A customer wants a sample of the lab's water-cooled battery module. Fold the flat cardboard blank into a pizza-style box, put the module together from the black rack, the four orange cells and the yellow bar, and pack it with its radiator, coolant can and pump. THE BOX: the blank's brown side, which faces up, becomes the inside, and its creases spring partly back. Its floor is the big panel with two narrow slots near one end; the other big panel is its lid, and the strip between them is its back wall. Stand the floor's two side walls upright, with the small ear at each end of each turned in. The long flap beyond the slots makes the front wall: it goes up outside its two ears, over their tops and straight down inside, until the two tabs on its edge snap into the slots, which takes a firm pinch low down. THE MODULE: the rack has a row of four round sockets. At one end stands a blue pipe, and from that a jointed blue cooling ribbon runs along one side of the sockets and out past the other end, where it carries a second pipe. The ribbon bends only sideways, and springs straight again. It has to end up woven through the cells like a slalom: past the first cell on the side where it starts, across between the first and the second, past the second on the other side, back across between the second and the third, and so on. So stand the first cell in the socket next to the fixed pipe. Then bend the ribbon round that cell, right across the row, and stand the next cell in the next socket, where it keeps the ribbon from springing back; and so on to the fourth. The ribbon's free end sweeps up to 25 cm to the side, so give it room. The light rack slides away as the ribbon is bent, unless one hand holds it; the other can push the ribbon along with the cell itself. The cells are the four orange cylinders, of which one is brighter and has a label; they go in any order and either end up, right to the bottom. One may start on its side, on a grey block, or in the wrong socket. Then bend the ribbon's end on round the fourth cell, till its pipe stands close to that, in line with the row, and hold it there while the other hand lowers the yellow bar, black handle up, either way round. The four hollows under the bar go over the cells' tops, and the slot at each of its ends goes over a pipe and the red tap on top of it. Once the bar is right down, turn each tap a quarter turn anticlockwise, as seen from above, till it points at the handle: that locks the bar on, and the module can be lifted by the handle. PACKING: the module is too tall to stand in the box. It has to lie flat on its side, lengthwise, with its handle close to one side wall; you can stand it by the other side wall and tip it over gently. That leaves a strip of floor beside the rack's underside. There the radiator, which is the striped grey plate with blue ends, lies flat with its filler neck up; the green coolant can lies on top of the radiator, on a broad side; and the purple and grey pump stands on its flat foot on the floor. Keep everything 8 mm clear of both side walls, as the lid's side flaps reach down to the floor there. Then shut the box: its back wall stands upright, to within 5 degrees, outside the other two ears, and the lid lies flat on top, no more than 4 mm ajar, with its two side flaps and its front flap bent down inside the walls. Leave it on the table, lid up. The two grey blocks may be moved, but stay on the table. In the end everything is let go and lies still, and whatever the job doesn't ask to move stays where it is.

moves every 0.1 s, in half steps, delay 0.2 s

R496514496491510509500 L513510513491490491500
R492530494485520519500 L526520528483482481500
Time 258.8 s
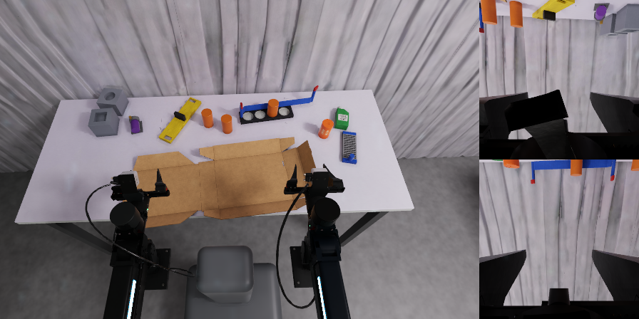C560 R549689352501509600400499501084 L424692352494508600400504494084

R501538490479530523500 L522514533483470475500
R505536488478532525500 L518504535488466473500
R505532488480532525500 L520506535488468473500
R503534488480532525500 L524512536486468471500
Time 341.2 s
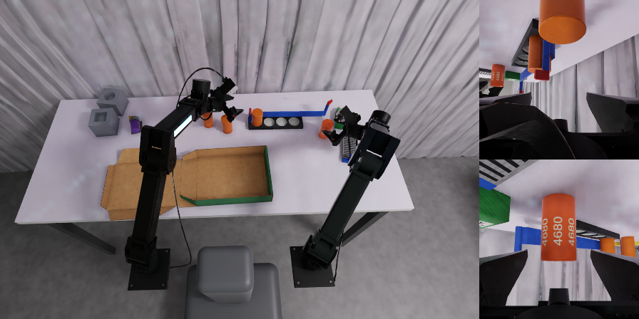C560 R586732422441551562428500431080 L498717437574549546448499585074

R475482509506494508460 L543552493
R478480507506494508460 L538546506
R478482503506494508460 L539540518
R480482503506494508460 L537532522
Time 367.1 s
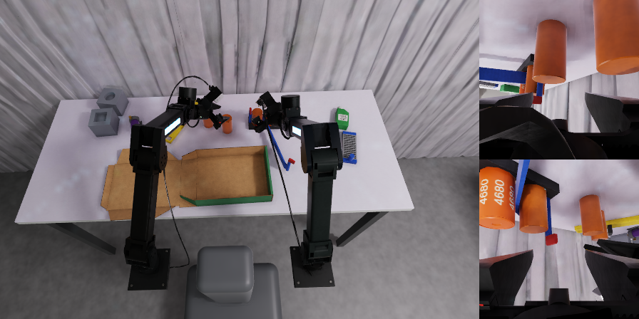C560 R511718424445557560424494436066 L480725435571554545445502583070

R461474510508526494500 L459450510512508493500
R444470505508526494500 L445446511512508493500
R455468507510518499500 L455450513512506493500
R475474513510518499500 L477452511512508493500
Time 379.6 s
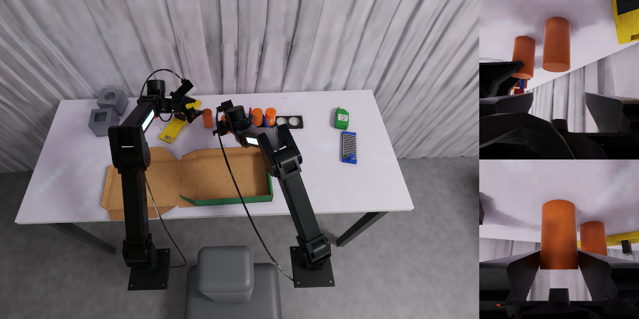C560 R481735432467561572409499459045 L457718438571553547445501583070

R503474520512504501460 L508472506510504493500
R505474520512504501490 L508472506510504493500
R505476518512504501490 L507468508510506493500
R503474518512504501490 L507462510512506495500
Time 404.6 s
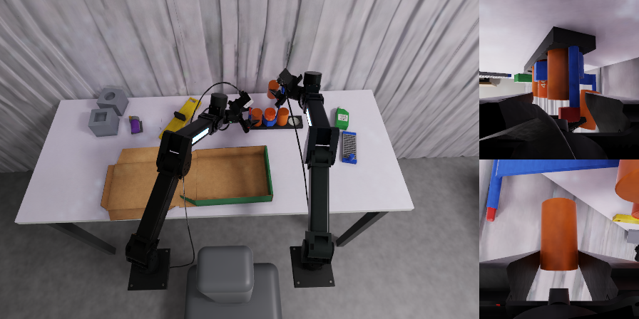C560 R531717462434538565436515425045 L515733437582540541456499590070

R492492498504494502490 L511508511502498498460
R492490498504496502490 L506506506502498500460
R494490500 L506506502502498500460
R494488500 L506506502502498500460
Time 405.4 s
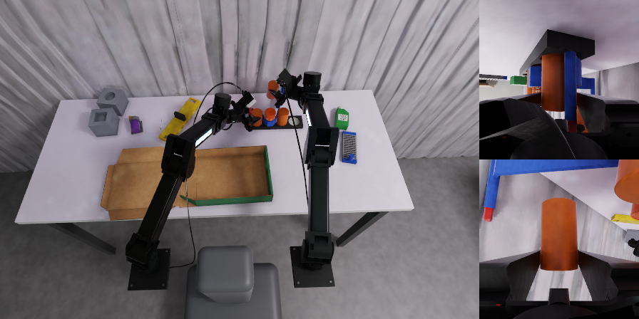C560 R531717462433537564436515425045 L517734439582540541455499589046

R494490500 L504512502500498502490
R490492497 L494514500
R488494497 L486516497
R470492492500498500490 L456516491
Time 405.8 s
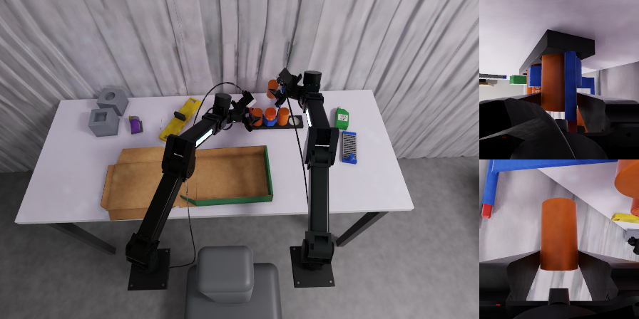C560 R531716462433537564436515425045 L517734439582539542455499589046

R454486491498498500490 L429518486496500504490
R458478493 L430516490494500504490
R446474493500498502490 L422516497494498504490
R438478490496502502490 L414516497496494506490
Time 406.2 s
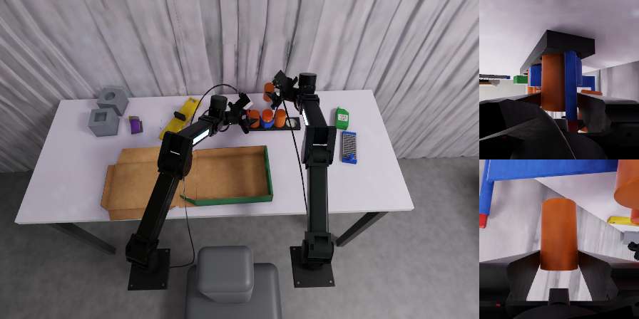C560 R525719460433540562437513424045 L512734436583538540457498590046

R444480491 L420516499496494506490
R434478490498500500490 L416516501496494506490
R434478490496502500490 L412516497496494506490
R446478491496502502490 L420514499496494506490
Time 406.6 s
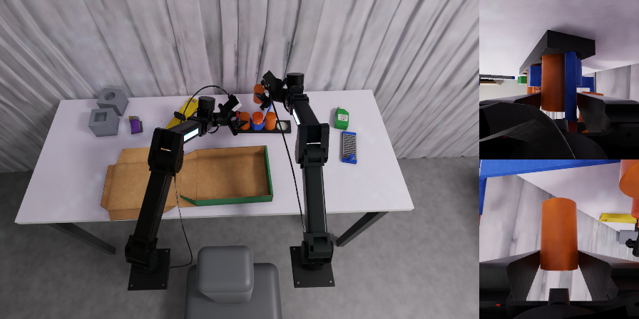C560 R515718458433543561436509424045 L502734434584538538459499591046

R439480488494500502490 L416514499498494506490
R437484488492502502490 L412514495498494506490
R446482491494502502490 L420514497498494506490
R443478488496500502490 L422514499498494506490
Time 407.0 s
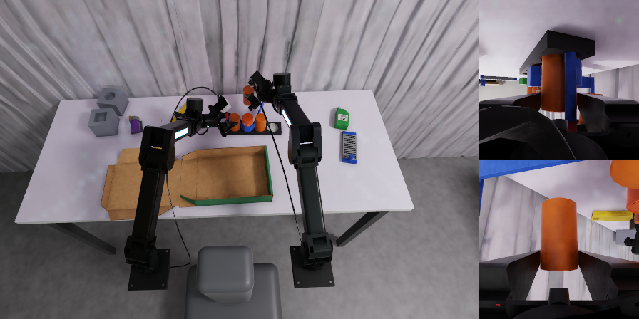C560 R502719455435548559435505424045 L489734432585538537460499592046

R450476493498502502490 L426514497498494506490
R454476495498502500490 L428514496496494506490
R460474496498500502490 L436514498496494506490
R468480496 L448516499496494508490
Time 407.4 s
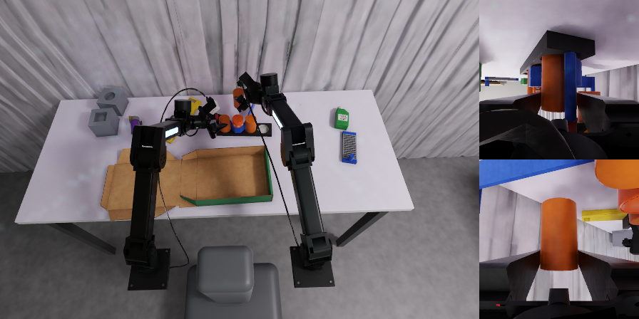C560 R492718453436551557434501425045 L480734431585538537460499592046

R476492497498502502490 L456516497495494510490
R480494497 L458516497495494510490
R480492499 L460516498495494510490
R482492499500498500490 L464518500495494510490
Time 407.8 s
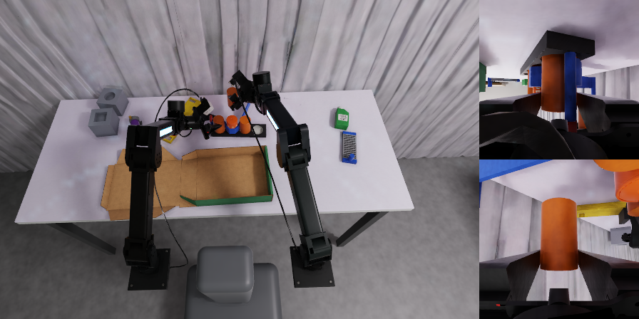C560 R488717452436552557433500425045 L476734430585538536461499592046

R488490501 L474520498495494514490
R494492500 L480524497495494516490
R498492502 L484526497493494518490
R498492502 L484526497493494516490
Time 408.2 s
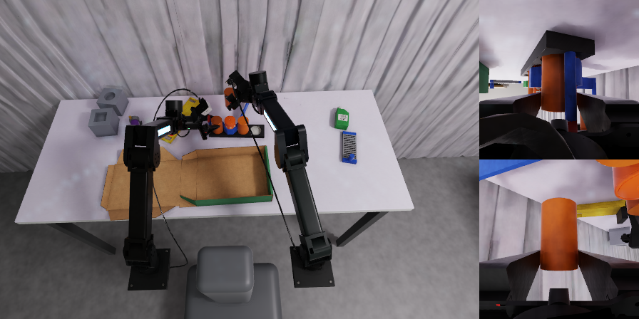C560 R485716452437553556433499425045 L474734429584540536462498592046

R496492502 L484526497495492514490
R496492502 L484526499495492512490
R498492502 L484524499493494512490
R496490502 L482526499493494510490
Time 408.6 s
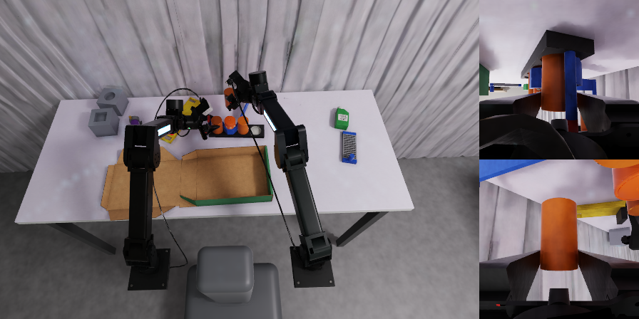C560 R485717451437554556433499425045 L474734429583542536462497592046

R496490502 L484526499495494510490
R498490502 L484524499495494510490
R496490502 L484526499493494510490
R496492502 L484526499495494510490
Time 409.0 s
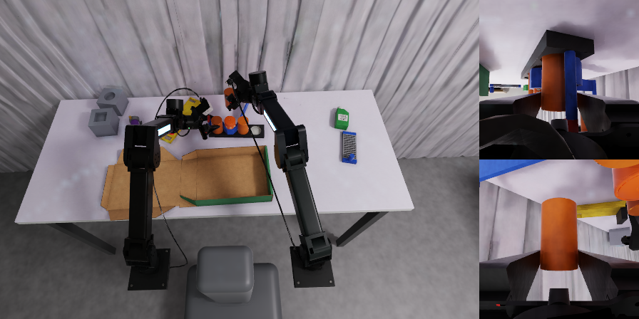C560 R485717451437554556433499425045 L474734429583543536462497592046

R496492502 L484526499496494508490
R496490502 L484524499496494508490
R498490502 L484524499495494510490
R496492502 L484526499493494510490
R496492502 L484526499493494510490
R496490502 L484524499496494508490
R496490502 L484524499496494508490
R498492502 L484526499495494510490
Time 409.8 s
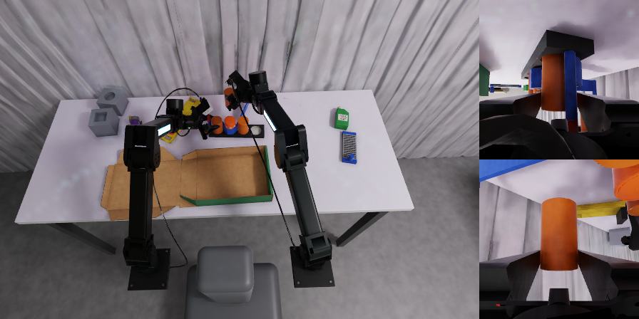C560 R485717451437554556433499425045 L474734429583543535462498592046

R496492502 L484524499495492510490
R498490502 L484526499495492510490
R496490502 L484526499493494510490
R496492502 L484526499493494510490
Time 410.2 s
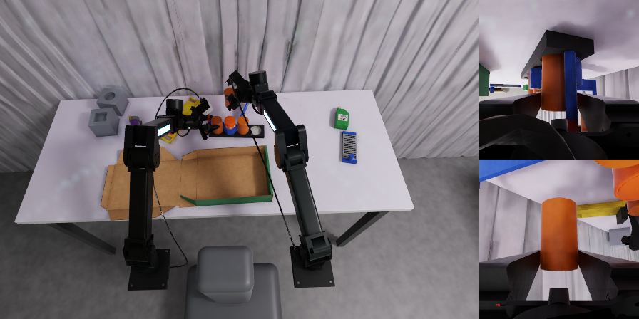C560 R485717451437554556433499425045 L474734429583543536462497592046

R496492502 L484524499493494510490
R498490502 L484526499496494508490
R496490502 L484524499496494508490
R498492502 L484524499494494508490
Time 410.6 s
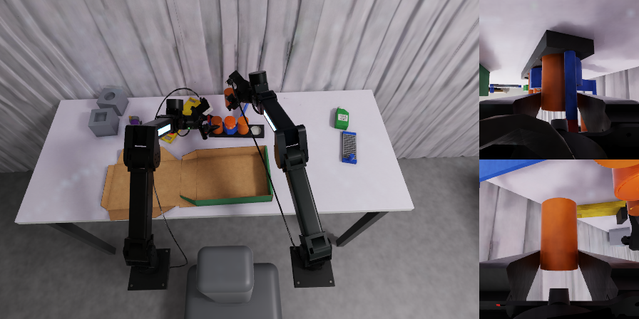C560 R485717451437554556433499425045 L474734429583543536462497592046

R507514490 L484526499493494510490
R515538481 L484526499493494510490
R523534483504496502490 L484526499496494508490
R526512494510492505490 L484524499496494508490
R530486502512484505490 L484526499496494508490
R536474506510480503490 L484526499493492510490
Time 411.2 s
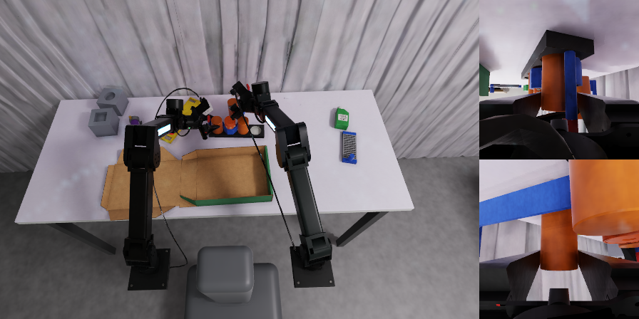C560 R490728447437556553434496425045 L474734429583543535462497592046

R548480499508476502490 L484524499495492510490
R561498486502476500490 L484526499495494510490
R564504468500476500490 L484526499493494510490
R565500458500476500490 L484524499493494510490
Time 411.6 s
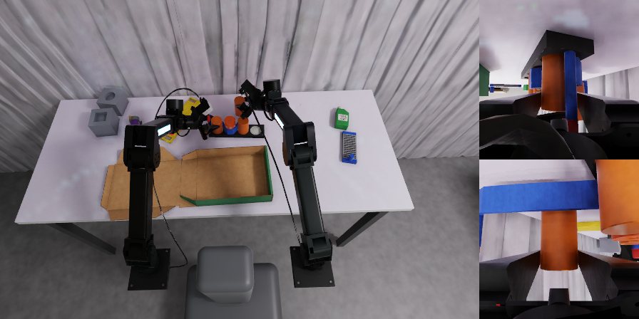C560 R497725447431553549442498419045 L474734429583543536462497592046

R547494451500474502490 L484524499495494510490
R533488446500474502490 L484524499496494508490
R516486443502474504490 L484524499496494508490
R500486440502472506490 L484526499494494508490
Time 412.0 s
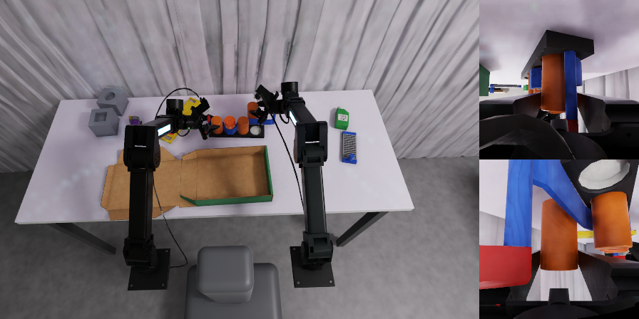C560 R510728441426555540452498413045 L474734429583543536462497592046

R493486445500474508490 L484526499494492508490
R491486449500476508490 L484524499493492510490
R487488449494478508490 L484524499493492510490
R483492449490478507490 L482526501493492510490
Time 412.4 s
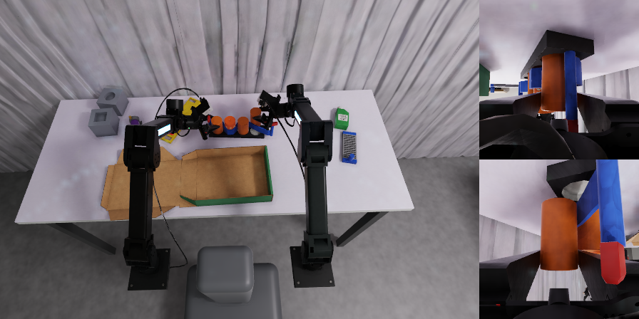C560 R513727433422555531464501407045 L474734429583543535462497593046

R473492452488478507490 L482526501495492510490
R465492454488478507490 L484524501495492510490
R466498460487484509490 L482526501493492510490
R470502466487488509490 L482526501493492510490
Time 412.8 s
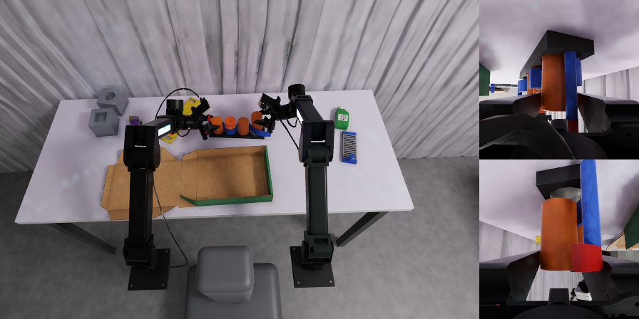C560 R513727429421557523471499404045 L474734429583543535462497593046

R472508470489490511490 L482524501493492510490
R472510472489492509490 L484524501493492510490
R474512474489492509490 L482526501493492510490
R475512476489492509490 L482526501493492510490
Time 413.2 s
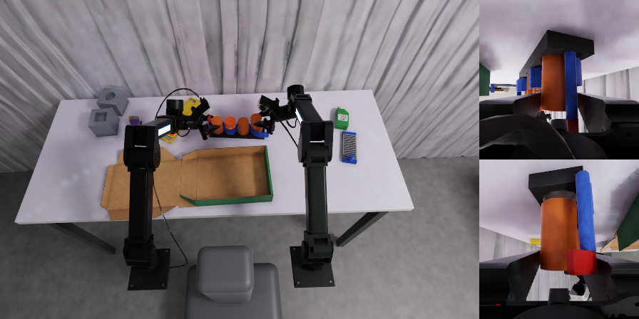C560 R513729427421559520474497404045 L474734429583543535462497593046

R475508482491492509490 L482524501493492510490
R477502489494494508490 L484524501493492510490
R478502495496494508490 L482526501493492510490
R478500501498494506490 L482524501495492510490
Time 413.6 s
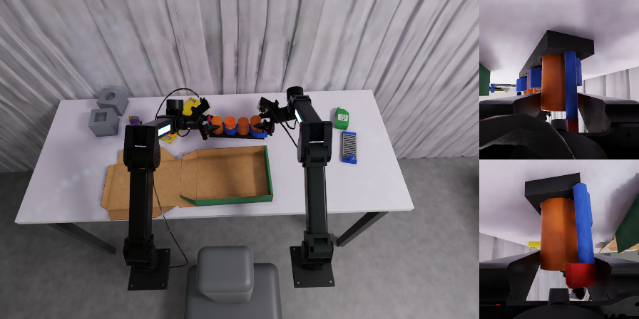C560 R512731427421558518474495403045 L474734429583543535462497592046

R480500505498494506490 L482524501495492510490
R481498509500494506490 L482526501493492510490
R481498513504494504490 L484526501493494510490
R483498515508494504490 L484526499493494510490
